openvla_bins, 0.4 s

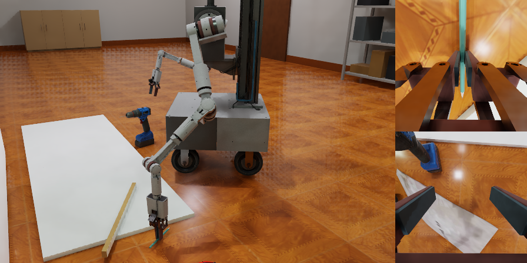R -339 -274 2620, -22 96 20, -52 -29 80, 78. L -165 447 1489, 1 94 34, -88 -16 45, 8. Base. Camera 960, 0 -94 -34

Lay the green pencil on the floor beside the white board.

128 128 128 128 128 128 254 129 134 130 128 128 128 21 128 128 128
